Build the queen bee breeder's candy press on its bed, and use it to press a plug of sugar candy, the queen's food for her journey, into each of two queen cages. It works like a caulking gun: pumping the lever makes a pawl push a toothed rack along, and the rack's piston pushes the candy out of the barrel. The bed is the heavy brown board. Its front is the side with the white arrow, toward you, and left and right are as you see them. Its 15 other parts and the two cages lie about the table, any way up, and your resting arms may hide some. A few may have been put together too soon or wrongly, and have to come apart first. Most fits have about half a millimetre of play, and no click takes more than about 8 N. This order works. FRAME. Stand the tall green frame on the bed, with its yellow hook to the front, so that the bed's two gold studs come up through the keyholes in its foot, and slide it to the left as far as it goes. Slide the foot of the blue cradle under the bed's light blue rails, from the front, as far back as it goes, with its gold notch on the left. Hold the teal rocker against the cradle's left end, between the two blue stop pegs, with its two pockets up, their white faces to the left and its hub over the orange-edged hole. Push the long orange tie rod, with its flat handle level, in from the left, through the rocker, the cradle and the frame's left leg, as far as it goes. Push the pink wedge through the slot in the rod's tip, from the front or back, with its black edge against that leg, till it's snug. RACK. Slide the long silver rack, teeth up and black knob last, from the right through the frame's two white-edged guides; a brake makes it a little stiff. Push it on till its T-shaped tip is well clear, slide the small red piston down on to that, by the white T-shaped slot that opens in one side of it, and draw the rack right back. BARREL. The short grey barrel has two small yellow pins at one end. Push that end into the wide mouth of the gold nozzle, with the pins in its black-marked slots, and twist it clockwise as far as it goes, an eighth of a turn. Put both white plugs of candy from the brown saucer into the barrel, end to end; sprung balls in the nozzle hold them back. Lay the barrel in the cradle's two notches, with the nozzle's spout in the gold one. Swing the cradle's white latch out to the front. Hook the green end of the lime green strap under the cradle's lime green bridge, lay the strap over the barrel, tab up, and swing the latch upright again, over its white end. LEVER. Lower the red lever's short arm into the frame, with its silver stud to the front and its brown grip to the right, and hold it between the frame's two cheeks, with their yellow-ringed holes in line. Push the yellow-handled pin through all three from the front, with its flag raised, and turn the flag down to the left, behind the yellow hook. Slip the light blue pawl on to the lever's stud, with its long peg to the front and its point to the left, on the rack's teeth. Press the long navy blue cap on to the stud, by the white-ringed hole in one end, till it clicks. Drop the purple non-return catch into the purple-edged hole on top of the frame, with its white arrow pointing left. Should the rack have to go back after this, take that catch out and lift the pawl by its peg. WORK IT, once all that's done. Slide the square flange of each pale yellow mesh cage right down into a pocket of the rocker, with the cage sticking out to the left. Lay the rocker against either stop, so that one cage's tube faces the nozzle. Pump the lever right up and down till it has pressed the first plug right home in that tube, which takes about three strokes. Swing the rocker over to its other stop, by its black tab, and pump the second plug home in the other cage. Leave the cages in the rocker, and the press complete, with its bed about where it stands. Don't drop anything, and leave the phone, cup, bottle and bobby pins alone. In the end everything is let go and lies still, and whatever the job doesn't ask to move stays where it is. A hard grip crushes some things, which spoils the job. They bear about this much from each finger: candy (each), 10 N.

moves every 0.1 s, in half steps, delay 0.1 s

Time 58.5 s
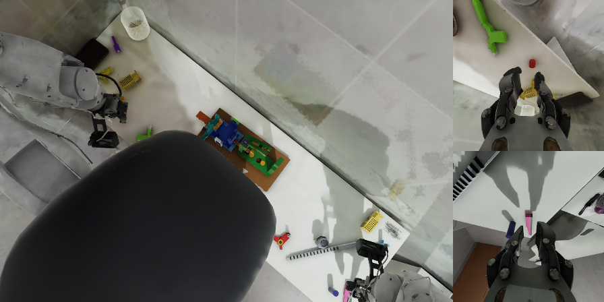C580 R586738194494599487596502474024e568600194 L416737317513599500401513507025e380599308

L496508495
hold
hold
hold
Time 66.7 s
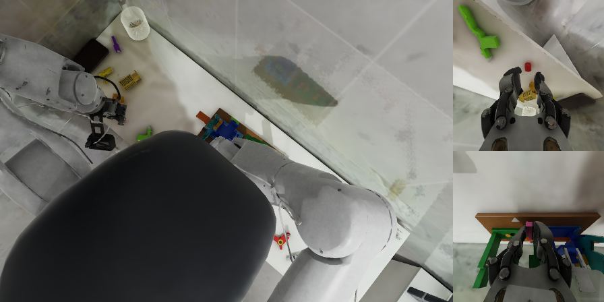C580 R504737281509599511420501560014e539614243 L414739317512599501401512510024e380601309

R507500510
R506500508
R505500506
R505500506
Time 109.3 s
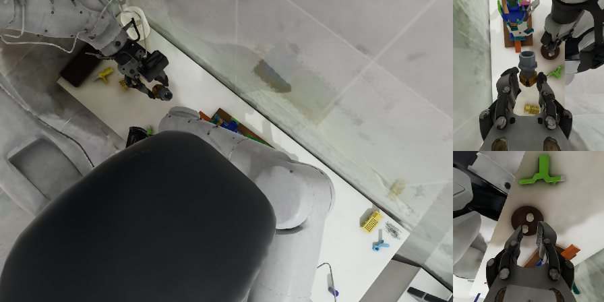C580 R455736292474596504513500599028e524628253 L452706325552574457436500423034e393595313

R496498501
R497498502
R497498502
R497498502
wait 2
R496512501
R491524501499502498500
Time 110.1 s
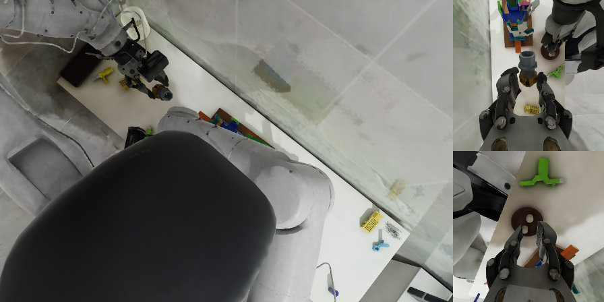C580 R455735292473596505513499599028e524629253 L452706325552574457436500423034e393595313

R492528499e505544506
R490526500
R492520499
R497516500
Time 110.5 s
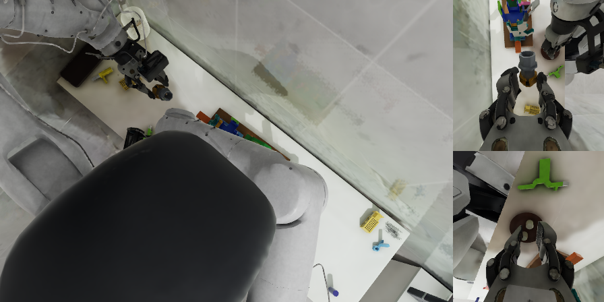C580 R453740292474596504514499599028e524635254 L452706325552574457436500423034e393595313

R502510499
R503506500
R503504500500500500492
R504502499500500500492
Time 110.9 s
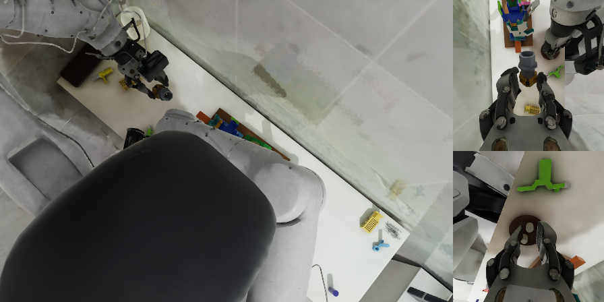C580 R452742292474596504514499599027e524637254 L452706325552574457436500423034e393595313

R503502498500500500491
R503502500499500498494
R503500500499500498494
hold
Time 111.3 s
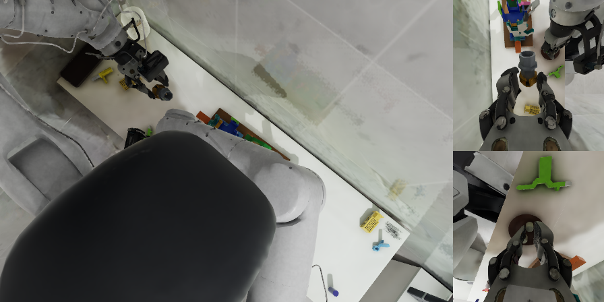C580 R453742292474597504514499599016e524637254 L452706325552574457436500423034e393595313

hold
hold
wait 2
R499478498501498502500 L524516492499506488490
R499454496501494502500 L549534487498512477490
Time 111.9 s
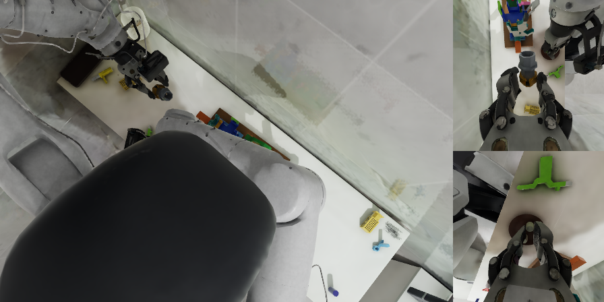C580 R453741292474597504514500599015e524636254 L453706325553573457435502424034e392597314

R502436489508468504500 L573550467495514459490
R506430484516444506500 L588560454492516444490
R526420501528440502500e554454476 L570556450491510440490e480638544
R542412517536440499500e564454469 L546548455492504441490e499620533
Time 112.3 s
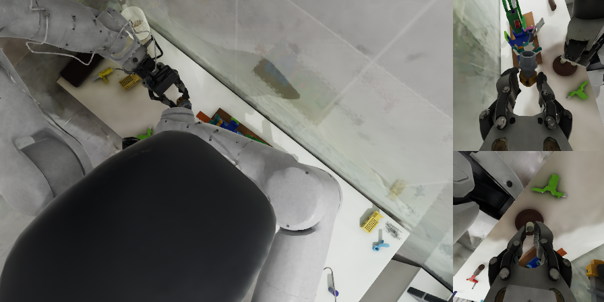C580 R454729289471596504485491598015e530628251 L469715318569552449431524431034e389616323

R557410538543450491500 L519536464494500457490
R571410550548460485500 L501530474497498472490
R571420550543470484500 L498516487498498487490
R567432548536480484500 L497508492
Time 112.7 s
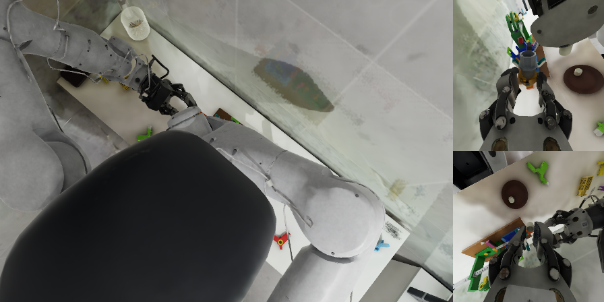C580 R466711297474593524451466580015e541618244 L473721312580529448441541431034e390632327

R536474533522490489500
R510510520509498496500
R500518507 Le514494505
R502508503 Le514494505
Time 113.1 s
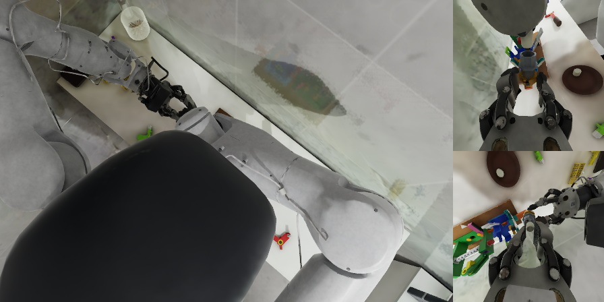C580 R472707303477591535444459572015e544614241 L473721312581528448441541430034e390633327

hold
hold
hold
hold
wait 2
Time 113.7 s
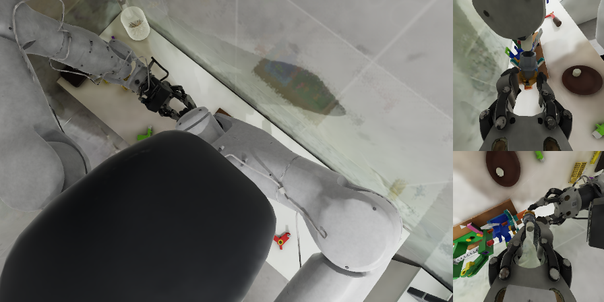C580 R472707304477591535444459572015e544615241 L473722312581528448441541430034e391632328

hold
hold
R501506502500502503500
R501510502500502507500
R503508500
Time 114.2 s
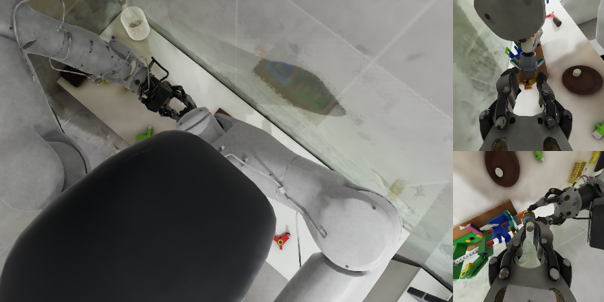C580 R472708304476591535445458572015e544615241 L473721312581528448441541430034e391632328

R503504498
R500504500
R500508503
R499510506
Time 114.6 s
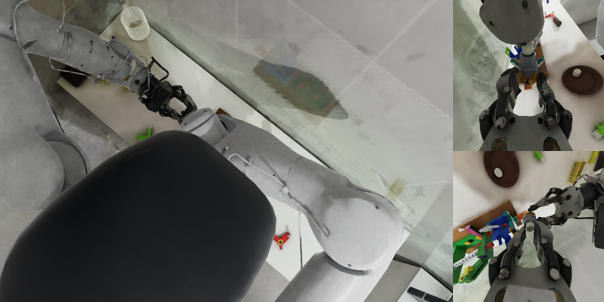C580 R473709304475590535446457572015e545616241 L473721312581528448441541430034e391632328

R499510506
R499510506
R499510506
R500506503
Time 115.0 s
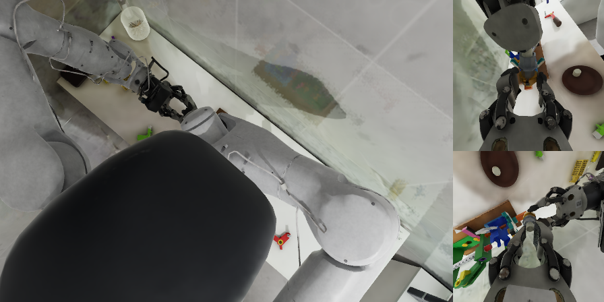C580 R473711306475590535446457572015e545618242 L473721312581528448441541430034e391632328

hold
hold
hold
R499500498500500500507
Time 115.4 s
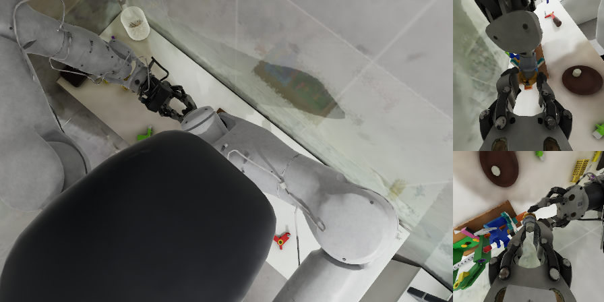C580 R473712306475590535446457572015e545618242 L473721312581528448441541430034e391632328

R500500500500500500507
R500500500500500500505
R500502500
R500500500
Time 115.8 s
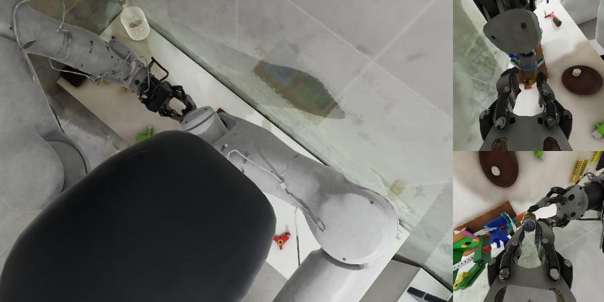C580 R472712306475590535446457572021e545618242 L473722312581528448441541430034e391632328

R502500499
R502500499
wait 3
R505484494
R509468489
R508458487
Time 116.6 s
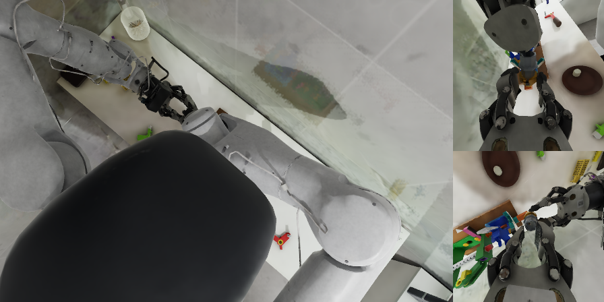C580 R473710305475590535446457572021e546617241 L473721312581528448441541430034e392632328

R508456487
R504472492
R499488498e494486495
R496498498e493490500
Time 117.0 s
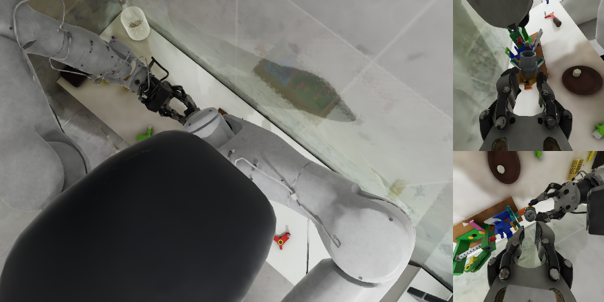C580 R475704303475590535446457572021e548613238 L473721312581528448441541430034e392632328

hold
hold
hold
hold
hold
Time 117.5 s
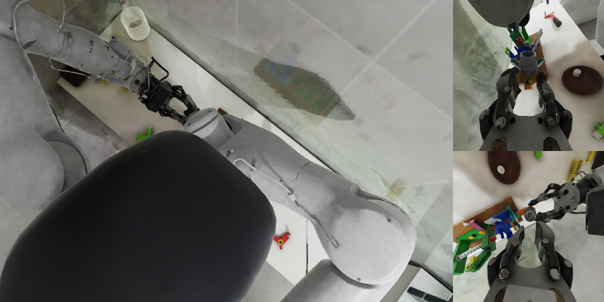C580 R475704303475590535446457572021e547612238 L473721312581528448441541430034e391632328

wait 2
L482492516
L463482531
L461482538
L467482533
